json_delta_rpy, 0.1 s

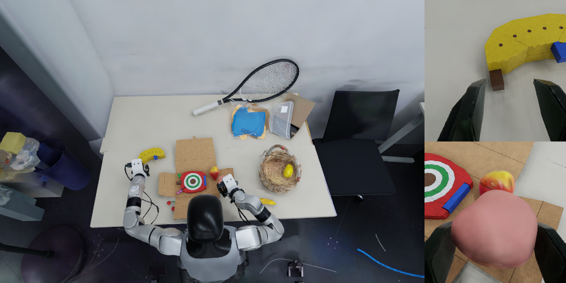R 285 -76 83, 73 42 -54, 50 -87 0, 58. L 407 333 61, 82 12 -56, 12 -99 -4, 41. Camera -118 -13 1174, 50 -2 -86, -5 -100 -1

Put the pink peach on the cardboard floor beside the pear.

{"right": {"position": {"x": -0.7, "y": 4.9, "z": -2.8}, "rotation": {"roll": -0.2, "pitch": 0.0, "yaw": 0.0}, "grip": 0.51}, "left": {"position": {"x": -0.5, "y": 1.2, "z": -2.2}, "rotation": {"roll": -0.2, "pitch": -0.3, "yaw": 1.1}, "grip": 0.51}}
